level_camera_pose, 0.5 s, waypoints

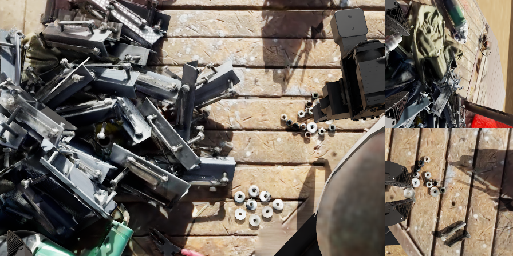R 260 965 219, 1 100 1, 99 -1 13, 20. L -326 819 -9, -29 59 75, 93 -2 37, 92. Camera 1018, 0 98 20, 100 0 0
R565741305501600501599499513020 L418705248471559575593498537092

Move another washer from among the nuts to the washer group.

R538743285500600500584500554009
